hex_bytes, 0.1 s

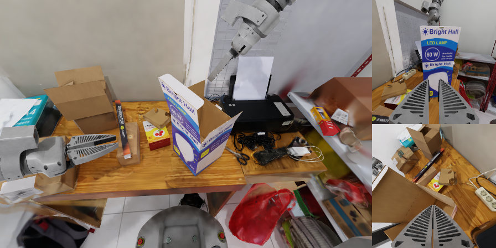R 102 280 483, -53 85 -7, 38 30 87, 0. L -211 382 265, 85 24 47, 49 0 -87, 22. Base. Head -4 48. Camera 679, 3 74 67, 100 -4 0

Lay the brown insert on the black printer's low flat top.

800800800800800800FFF800800800800800800CD981781D820800800
